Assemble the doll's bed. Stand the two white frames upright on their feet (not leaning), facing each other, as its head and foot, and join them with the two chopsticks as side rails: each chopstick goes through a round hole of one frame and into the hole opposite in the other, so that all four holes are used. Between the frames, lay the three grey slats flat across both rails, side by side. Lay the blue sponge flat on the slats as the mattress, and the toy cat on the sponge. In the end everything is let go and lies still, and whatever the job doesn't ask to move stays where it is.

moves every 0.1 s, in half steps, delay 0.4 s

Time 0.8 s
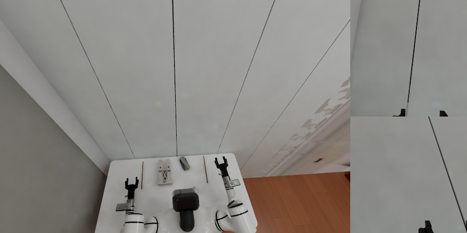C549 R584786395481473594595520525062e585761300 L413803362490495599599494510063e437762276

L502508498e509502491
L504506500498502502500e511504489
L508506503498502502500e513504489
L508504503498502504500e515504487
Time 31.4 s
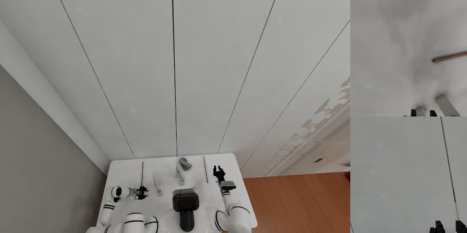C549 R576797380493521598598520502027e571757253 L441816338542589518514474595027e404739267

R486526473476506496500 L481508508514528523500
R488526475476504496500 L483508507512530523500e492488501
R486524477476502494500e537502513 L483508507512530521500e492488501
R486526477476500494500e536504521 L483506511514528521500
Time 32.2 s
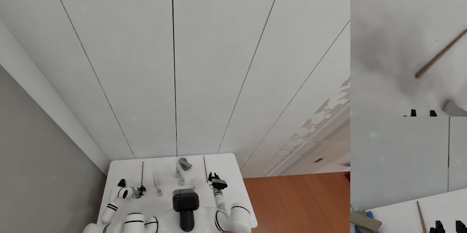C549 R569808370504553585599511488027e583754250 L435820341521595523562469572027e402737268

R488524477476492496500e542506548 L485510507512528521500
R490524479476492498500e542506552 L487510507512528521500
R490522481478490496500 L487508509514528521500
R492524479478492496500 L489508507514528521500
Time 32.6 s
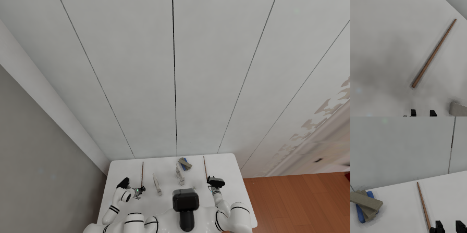C549 R567814365503566575599506490027e590756257 L432822343510595529581475554027e402737266

R492522481480492496500 L491508507512526519500
R495512492488494499500 L496506504507516513500
R495508492490496499500 L496504504505514510500
R497512490488496497500 L494506503507516511500
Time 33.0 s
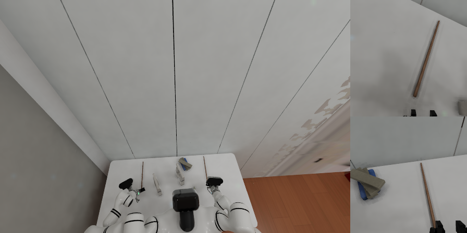C549 R565819360501578563600503495027e596757265 L429823344502593537593485533027e403737264

R495510492490496499500e512500529 L494506501507514509500
R495510494492496499500e514498525 L492506499505510508500
R499510492490494497500 L492504501505510508500
R497510490490496497500 L494506501505512510500
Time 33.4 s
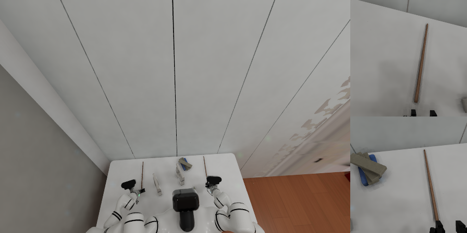C549 R564822357500583555600501498027e597757271 L429824346499591542598492520027e404737261

R499508492492496497500 L496506500503512508500
R498506496 L498504500502506504500
L496502500
L498502498
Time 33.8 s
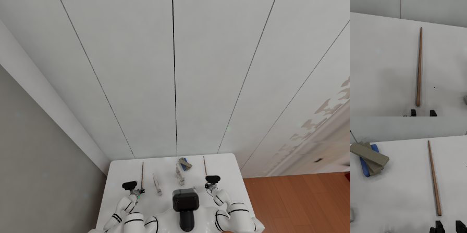C549 R563824356500587550600500501027e599758275 L427825346497589546599498511027e404737259

L500502496
L498502496
hold
hold
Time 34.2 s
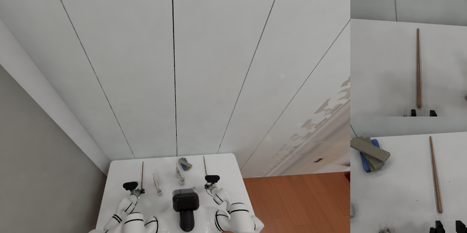C549 R562825355499588548600500502027e599758277 L427825347496588547600500508027e404737259

hold
R499510512498500500494 L499510510496500500495
R498520522496500502494 L498518520494500499495
R493526534496500502500 L499522532494502499500
R491526535496500502500 L503524530494502499500
R489520529 L504516526496500498500
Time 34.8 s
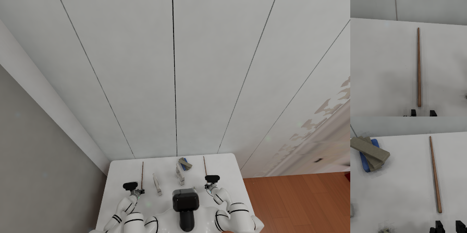C549 R563826356500588547600499502025e599758279 L426827346496589545600500509025e404738261

R490516523498500502500 L506514521496500498500
R493518517 L503514516
R491514515 L505512512
R491510509498498502500 L505510508498500500500
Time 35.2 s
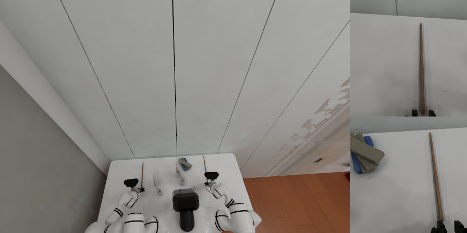C549 R563831362500590544600499501021e598759285 L426831351496591541600500508022e404739268

R493510507e503498516 L503510508
R495510508 L503508508
R498510504 L504508504
R496508502500500500494 L504506504500502498493
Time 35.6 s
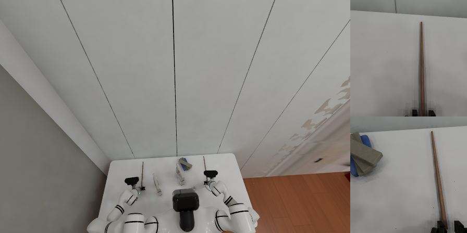C549 R563834364500590543600500502021e597759288 L426834353496592540600500509022e404740272

R496506502500500500494 L502506504500502500493
R494506501502500500491 L500504504502500500491
R494506501502500502494 L502506502502500500494
R496504498500500502486e506498502 L502504500500500500487
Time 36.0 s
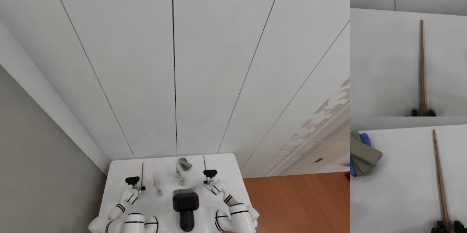C549 R563836365500591542600499502019e597759289 L426836354497592539600500508020e405741273

R498502498500500500489 L502502500500500500489
R498500500500500500495 L502500500500500498495
R498500500500500500495 L502500500500500498495
R498500500500500500495 L498500500500498500495
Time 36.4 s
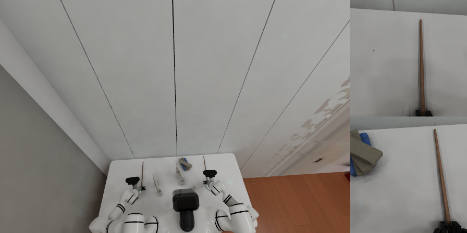C549 R562837365499590543600500502006e597759290 L426837354497592540600500508007e405741273

hold
hold
hold
hold
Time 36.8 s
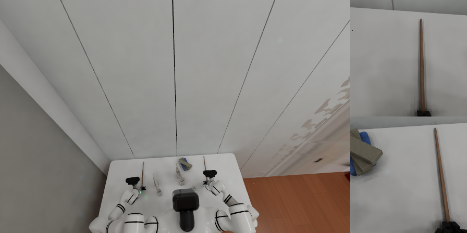C549 R562837365499590543600500502006e597759290 L426837354497592540600500508007e405741273

R500488500500498500495 L500490500
R502476502500494500495 L500480500498502500495
R505466506498484500495 L490470497496506502495
R509464509496478498495 L482462494494510503495
R513466515496472498495 L475460490492516503495
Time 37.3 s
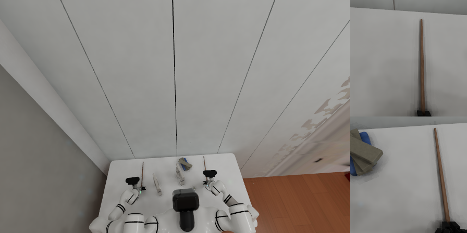C549 R562837365499591542600500502006e598758291 L426837354497592540600499508007e404740273

R511472515496466498495 L471460486488520503495
R514476521496464498495 L467462483488520503495
R514478523496464498495 L467462485488522503495
R514478527498464498495 L467468483488522503495
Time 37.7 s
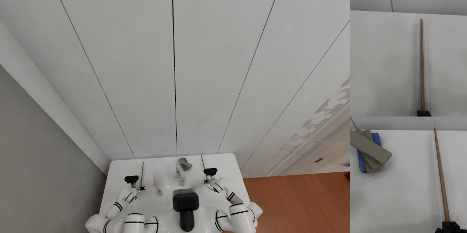C549 R562830366493592539598500518006e604754295 L425830352500594535600500501007e400733276

R512478527498464498495 L465468487488520503495
R514478529496466498495 L467470485490520503495
R511476533498466500495 L469472485492520503495
R509474533500466500495 L469478481492522501495
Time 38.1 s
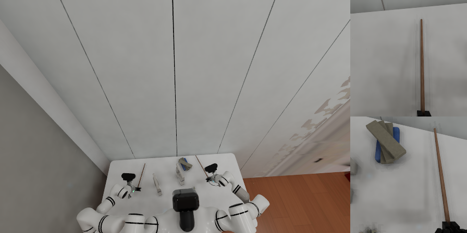C549 R564826370485593533589499545006e612745303 L419824347503597525599501484007e394720280

R510474529500466500495 L471480484494524501495
R508476527504466500495 L473484486498522500495
R508476527506466501495 L477490486500522498495
R508482521506466499495 L475498482502520498495
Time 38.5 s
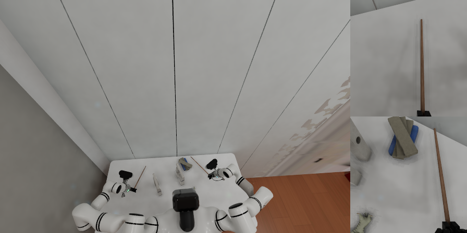C549 R566823375478594526574499567006e615737310 L414819343506598518594500467007e392711281

R506482521508466499495 L479500484504522496495
R505488516510466501495 L479502484504522496495
R505492514510468501495 L483504485506520495495
R505496512510468501495 L485506485506520495495
